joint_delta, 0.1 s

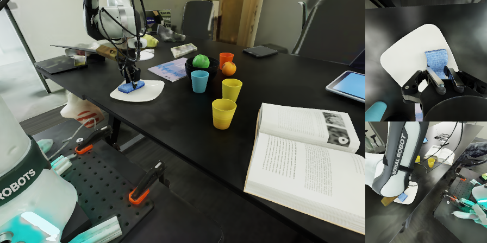R joints 7 52 34 -103 -41 140 65, 490 397 22, -1 0 -100, 2 100 0, 47. Camera 53 -309 395, 60 54 -59, 66 -75 0

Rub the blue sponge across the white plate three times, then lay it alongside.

R501495497493497504506460
